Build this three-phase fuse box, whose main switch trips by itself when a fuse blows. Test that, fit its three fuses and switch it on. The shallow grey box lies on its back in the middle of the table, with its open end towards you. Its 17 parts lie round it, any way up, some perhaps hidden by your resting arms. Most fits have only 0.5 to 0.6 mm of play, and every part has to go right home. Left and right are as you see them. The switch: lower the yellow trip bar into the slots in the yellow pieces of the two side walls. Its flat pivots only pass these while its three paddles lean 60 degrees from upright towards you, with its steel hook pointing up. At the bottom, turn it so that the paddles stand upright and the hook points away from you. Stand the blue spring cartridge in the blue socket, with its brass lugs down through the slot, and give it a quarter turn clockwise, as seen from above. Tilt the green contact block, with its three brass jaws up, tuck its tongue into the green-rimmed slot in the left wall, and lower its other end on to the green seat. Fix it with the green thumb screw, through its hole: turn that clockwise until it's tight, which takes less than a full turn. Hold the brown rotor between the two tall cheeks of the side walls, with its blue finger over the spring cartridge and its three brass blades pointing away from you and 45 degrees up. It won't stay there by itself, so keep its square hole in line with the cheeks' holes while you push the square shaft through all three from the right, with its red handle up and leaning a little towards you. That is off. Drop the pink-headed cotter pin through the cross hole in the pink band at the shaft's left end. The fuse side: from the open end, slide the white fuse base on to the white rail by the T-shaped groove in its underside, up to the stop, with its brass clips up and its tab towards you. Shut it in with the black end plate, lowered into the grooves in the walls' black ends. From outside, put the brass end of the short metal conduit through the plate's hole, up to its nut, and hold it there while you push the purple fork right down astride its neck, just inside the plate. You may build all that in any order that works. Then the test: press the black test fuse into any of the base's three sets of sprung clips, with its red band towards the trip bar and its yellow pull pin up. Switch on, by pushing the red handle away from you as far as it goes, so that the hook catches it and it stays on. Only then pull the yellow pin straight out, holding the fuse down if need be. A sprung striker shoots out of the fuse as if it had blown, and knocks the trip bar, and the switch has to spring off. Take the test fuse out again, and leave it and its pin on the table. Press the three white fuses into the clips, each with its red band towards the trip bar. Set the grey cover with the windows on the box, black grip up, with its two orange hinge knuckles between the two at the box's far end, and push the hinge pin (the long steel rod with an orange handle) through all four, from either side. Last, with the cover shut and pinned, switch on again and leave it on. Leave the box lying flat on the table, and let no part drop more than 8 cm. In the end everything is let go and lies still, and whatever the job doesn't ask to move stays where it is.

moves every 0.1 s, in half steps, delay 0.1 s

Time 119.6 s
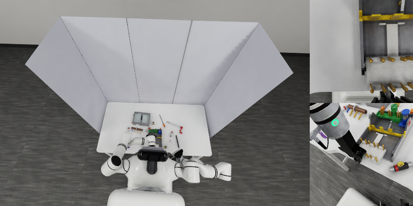C560 R539854303453583529580526555032e618752265 L499874320500600497600500500008e450771321

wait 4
L500500506
L499500514
L499500522
L500500526
L500500532
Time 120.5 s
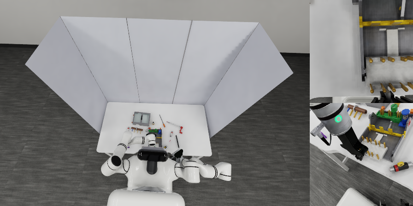C560 R539854303453583529580526555032e618752265 L499874323500600497600500500008e450770322

L500500534e513482511
L500500536e515482513
L500500530
L500500534
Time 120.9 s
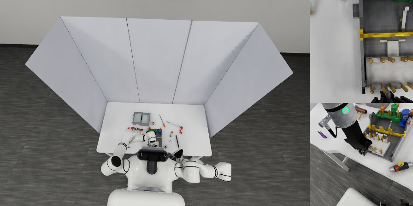C560 R539854303453583529580526555032e618752265 L499874330500600497600500500008e452768323

L501500522
L501500514
L500500508
L502500506
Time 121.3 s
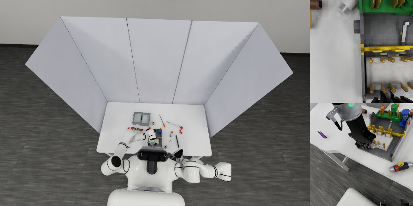C560 R539854303453583529580526555032e618752265 L499874334500600497600500500008e453767324

L502500506502500500493e508488506
Le506490506
hold
hold
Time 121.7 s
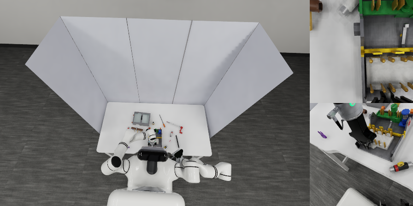C560 R539854303453583529580526555032e618752265 L499874335500600498600500500008e454765324

hold
L502500502500500500514
L502500502500500500507
hold
L502500496
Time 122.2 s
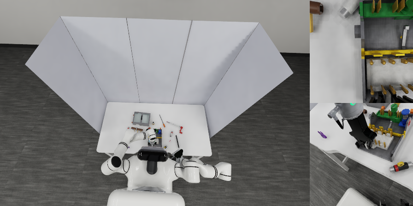C560 R539854303453583529580526555032e618752265 L499874336500600498600500500016e454765325

L502500496
hold
hold
R509504510498504496488 L500486498
R519506519496506492488 L500472500
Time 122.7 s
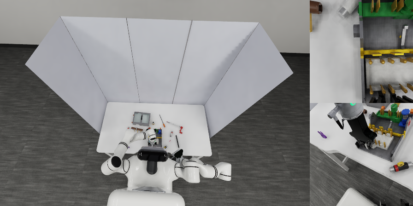C560 R540854303454584528580526554030e618752266 L499873335500600498600500500015e454765325

R534508540491512487493 L498446504
R547512555487518483500 L498428504
R560514569485522477500 L492428506
R569516576484524475500e484502573 L486434507500500498500
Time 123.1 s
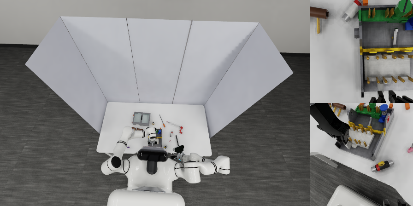C560 R548857311466591525588521542021e618751276 L499862335500600498600500500015e450760329

R565516578486524475500e480508563 L466454508499496490500
R558518563484528475500 L450474509499494484500
R546512557491522479500 L421476511499492480500
R535510550493516484500 L409470514498492474500
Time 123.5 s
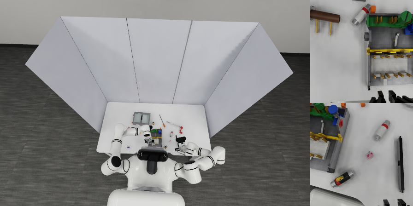C560 R563860326489597520597506522021e614752290 L492853336510599497600490502015e434754331

R524508531493510490500 L401464516496488472500
R514504525498506492500 L405458512494488472500
R503502510 L420462509497490478500
R496500502 L434468506497488482500
